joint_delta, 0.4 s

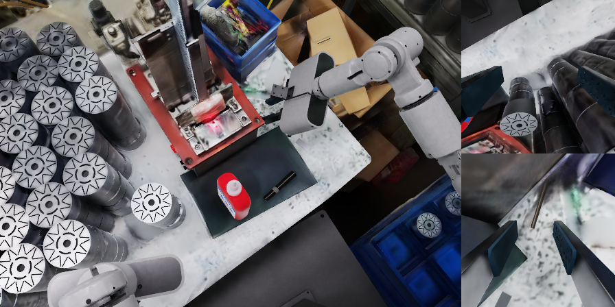R joints -66 92 85 -82 19 84 -39, 537 -150 42, 34 36 -87, 73 -69 -1, 40. L joints 24 85 -29 -111 -68 128 108, 339 254 195, 9 10 -99, 33 94 12, 88. Camera 269 106 863, 26 -15 -96, -49 -87 0

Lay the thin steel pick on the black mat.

R501502499512499490498496 L500500500500500500500499
